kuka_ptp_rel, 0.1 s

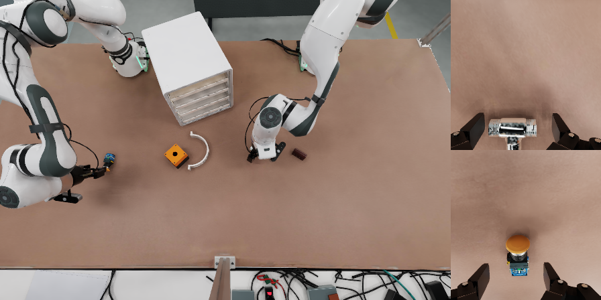R joints -12 48 12 -75 -6 95 8, 605 -548 79, -45 5 -89, -13 -99 1, 70. L joints -35 36 -1 -108 2 144 -91, 513 159 15, 0 0 -100, 81 -59 0, 84. Camera 828 30 933, -34 -2 -94, 0 100 -2

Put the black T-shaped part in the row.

R: GRIP(69.7)
L: PTP_REL {A1 -0.06, A2 -0.03, A3 0.09, A4 -0.05, A5 -0.08, A6 0.01, A7 0.07}
L: GRIP(83.3)
